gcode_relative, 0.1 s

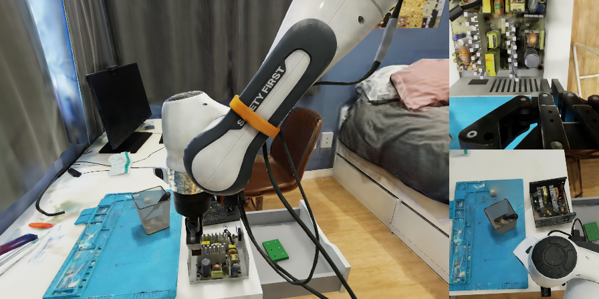R 422 336 105, -1 0 -100, -93 36 0, 4. Camera -1 456 535, 83 -38 -40, -43 -90 -2

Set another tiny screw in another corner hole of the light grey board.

G91 G1 X0.4 Y0.1 Z-5.7 A0.2 B-0.1 C0.0 S0.4
